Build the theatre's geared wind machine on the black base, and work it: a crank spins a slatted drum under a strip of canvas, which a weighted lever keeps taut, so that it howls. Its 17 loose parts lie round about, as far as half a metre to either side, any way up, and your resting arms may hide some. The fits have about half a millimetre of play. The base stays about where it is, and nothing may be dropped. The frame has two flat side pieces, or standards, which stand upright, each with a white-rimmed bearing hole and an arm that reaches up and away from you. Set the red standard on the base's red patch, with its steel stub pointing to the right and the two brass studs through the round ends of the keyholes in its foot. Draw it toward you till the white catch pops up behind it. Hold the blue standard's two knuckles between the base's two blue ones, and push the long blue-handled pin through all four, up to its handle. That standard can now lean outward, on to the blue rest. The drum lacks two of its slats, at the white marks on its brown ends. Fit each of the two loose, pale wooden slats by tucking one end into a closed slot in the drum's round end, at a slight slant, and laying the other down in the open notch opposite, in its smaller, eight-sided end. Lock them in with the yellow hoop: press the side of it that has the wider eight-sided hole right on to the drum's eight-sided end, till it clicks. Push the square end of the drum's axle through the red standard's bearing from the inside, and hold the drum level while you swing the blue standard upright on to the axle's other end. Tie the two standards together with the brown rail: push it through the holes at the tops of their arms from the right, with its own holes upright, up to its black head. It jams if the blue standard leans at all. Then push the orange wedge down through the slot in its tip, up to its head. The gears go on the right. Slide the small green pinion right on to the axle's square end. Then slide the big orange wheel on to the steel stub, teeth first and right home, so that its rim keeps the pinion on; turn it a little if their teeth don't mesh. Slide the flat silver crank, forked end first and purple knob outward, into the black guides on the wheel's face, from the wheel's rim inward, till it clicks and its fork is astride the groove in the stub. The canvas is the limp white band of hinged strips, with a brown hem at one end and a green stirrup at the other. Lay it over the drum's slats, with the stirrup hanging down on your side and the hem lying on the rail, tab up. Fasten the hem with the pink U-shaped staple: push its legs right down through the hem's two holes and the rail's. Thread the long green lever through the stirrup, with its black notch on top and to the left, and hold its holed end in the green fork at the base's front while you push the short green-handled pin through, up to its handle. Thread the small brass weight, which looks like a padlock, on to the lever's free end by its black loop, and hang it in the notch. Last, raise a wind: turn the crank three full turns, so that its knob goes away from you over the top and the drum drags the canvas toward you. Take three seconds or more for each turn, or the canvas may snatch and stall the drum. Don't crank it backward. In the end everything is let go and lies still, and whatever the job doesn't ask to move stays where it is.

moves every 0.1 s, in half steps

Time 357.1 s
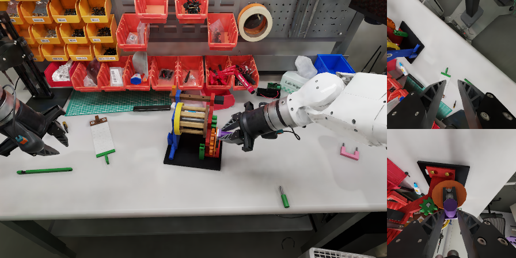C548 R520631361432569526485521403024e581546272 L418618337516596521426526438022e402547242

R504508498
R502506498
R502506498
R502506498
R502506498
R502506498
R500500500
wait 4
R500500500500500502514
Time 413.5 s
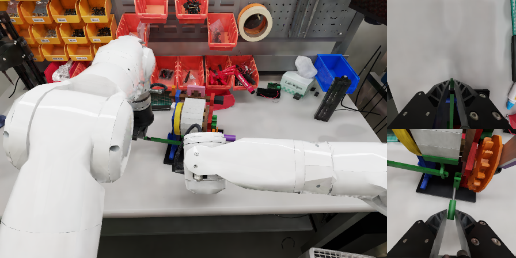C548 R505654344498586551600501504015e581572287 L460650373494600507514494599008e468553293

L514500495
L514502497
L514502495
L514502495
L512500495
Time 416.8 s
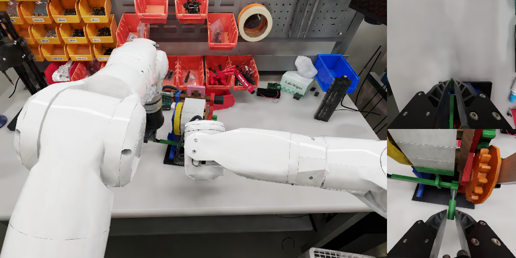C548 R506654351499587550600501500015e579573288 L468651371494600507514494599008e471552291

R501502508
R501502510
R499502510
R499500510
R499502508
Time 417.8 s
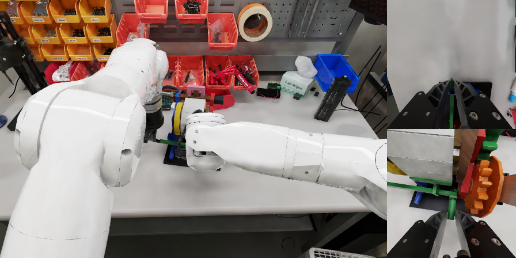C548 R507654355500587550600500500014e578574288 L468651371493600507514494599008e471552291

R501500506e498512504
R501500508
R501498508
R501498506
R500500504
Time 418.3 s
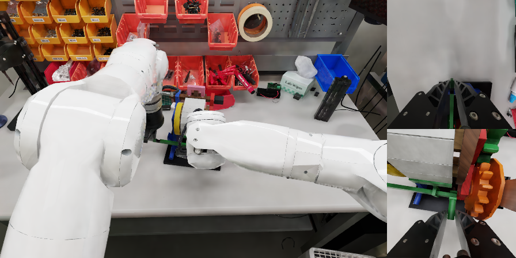C548 R507654356499587550600500501014e578575289 L468651371493600507514494599008e471552292

R500500504
R500498504
R500498504
R500500504
R500500504
R500498504
R500500502 L500506500499500494493
R500500500 L500512500499500490493
R500500500500500500514 L500514500499500488493
R500500500500500500510 L500514500499500490493
R500500500500500500507 L500510498499498494514
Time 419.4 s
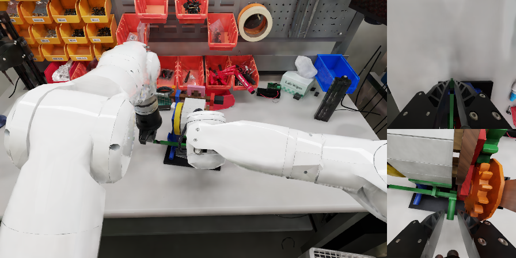C548 R507654356499587550600500500024e578575289 L468653371501600507514493599009e468553292

L498506498500498498510
L498502498498500498507
L496500498
L496500500
hold
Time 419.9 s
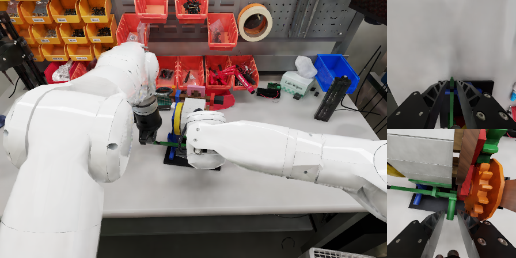C548 R507654356499587550600500500024e579575288 L468653371502600506514494599017e467553293

R499488492
R501476486
R500456480 L498488498
R499444474 L498474498
R498460484 L498468500
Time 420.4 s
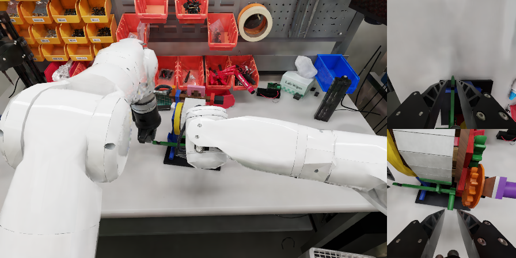C548 R507646351499587550600500501024e580571287 L468651370502600506514494599017e467552292

R500484496 L500472502
L500478500
L500482500
L500482500
L500484500
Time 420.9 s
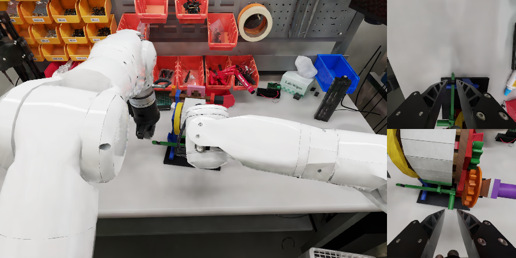C548 R507645351499587550600500501024e580570287 L467646370502600506514494599017e467550291

L500484502
L500486502
L500492502
L500496502
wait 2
L481458510509512507510
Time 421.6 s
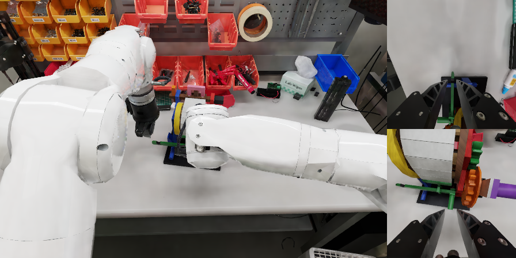C548 R507645351499587550600500500024e580570287 L467643370501600507516493599019e467548290

L462420518518524514510
L450402521522528518505
L449410517518528518500
L442424520516526519500
L434438525516526519500e514478475
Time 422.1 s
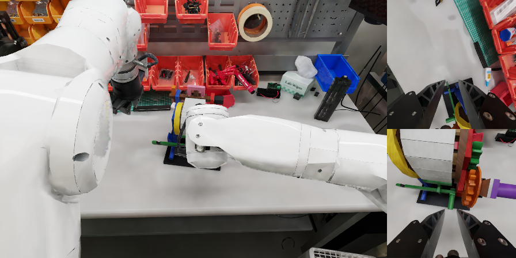C548 R507645351499587550600500500024e580570287 L454621376491596525542481589026e467539281

L430466523514524519500e515488486
L426484521512518519500
L433496517510516515500
L434498521510516515500
L432500521508516515500
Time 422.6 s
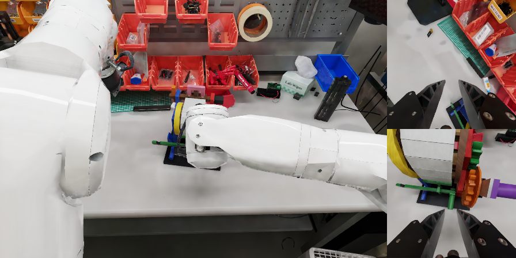C548 R507645351499587550600500500024e580570287 L437617383482591538560480577026e468538280

L432504521508516515500
L430506521508516517500
L428506519506516518500
L432506519506514518500
L434518519508514517500
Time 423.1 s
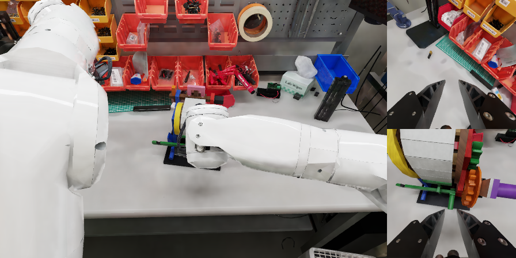C548 R507645351499587550600500500024e580570287 L420617390475584548574484565026e466540282

L436530518508516519500
L441534512504514518500
L451542511504512518500
L453552513506514518500
L456560506504514518500
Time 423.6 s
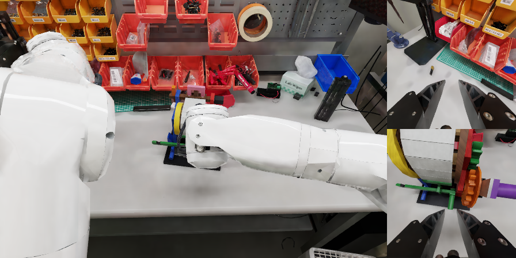C548 R507645351499587550600500500024e580570287 L406626395469575558584494553026e465544287

L452558503501510514500
L452560503501508512500
L454556503503506510500
L455556496501504506500
L449554495
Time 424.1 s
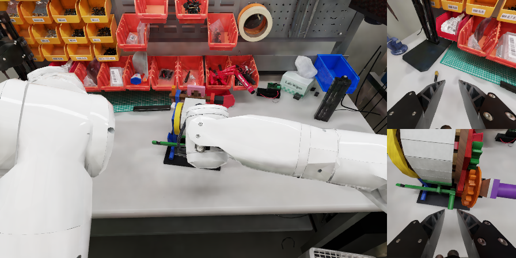C548 R507645351499587550600500500024e580570287 L395640397467571562588500548026e461551292

L453546497
L456542500e480536522
L456542502e480540520
L455542496
L474522499
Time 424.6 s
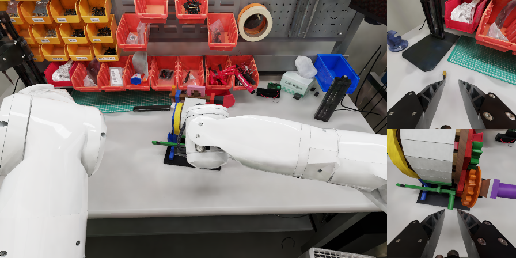C548 R507645351499587550600500500024e580570287 L385650396466571562588500548026e455560297

L480518500
L480518502
L478522498
L482516500
L486512501
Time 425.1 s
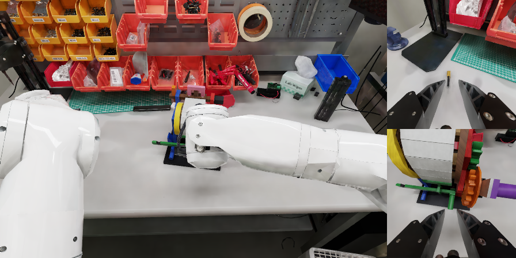C548 R507645351499587550600500500024e580570287 L380654396466571562588500548026e451563298

L488512499
L488510501
L488510499
L488510499
L492508499
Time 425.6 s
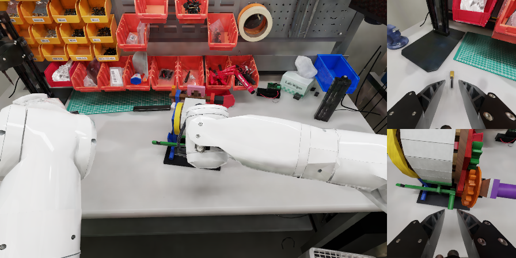C548 R507645351499587550600500500024e580570287 L378657396466571562588500548026e449565299

L496504500
hold
hold
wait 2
L495516513
L490532525
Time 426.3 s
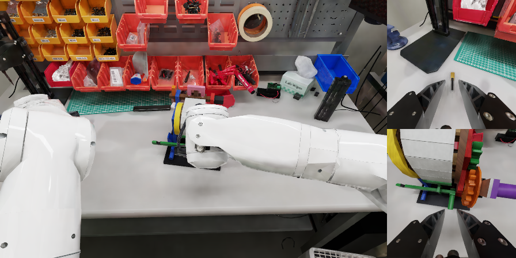C548 R507645351499587550600500500024e580570287 L376659398466571562588500548026e448568299

L488538525
L490532525500500502500
L492524521
L496522519
L495510511500500500474
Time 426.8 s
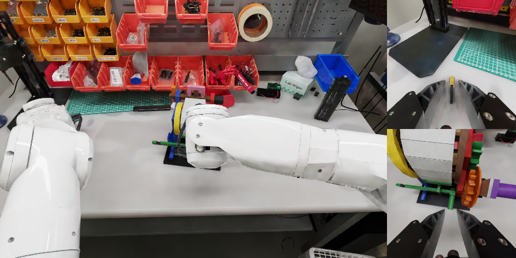C548 R507645351499587550600500500024e580570287 L374666403465571562588501548020e444578301

L500504504500500500474
L502500502500500500487
L502500502500500500490
L502500502500500500490
L502500500500500498490
L504488498
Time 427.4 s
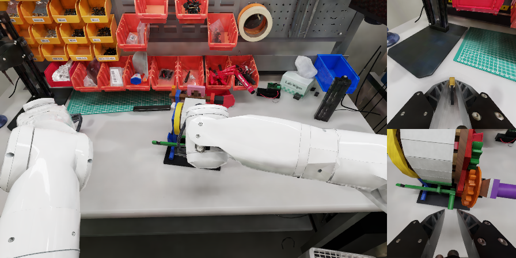C548 R507645351499587550600500500024e580570287 L374666403466571562588501548011e444578301

L504474496
L509462485
L514456477
L508472483
L501492492
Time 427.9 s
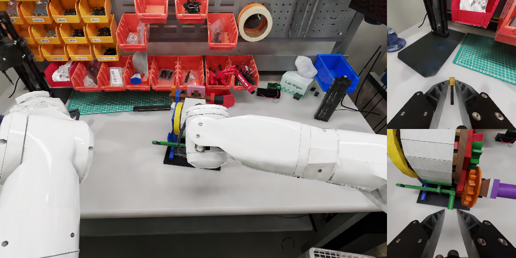C548 R507645351499587550600500500024e580570287 L376658400466571562588500548011e447570300

L500502496
hold
hold
hold
R482494482500496500511 L518500494505490489490
R466490463500492500511 L535500486512480477490
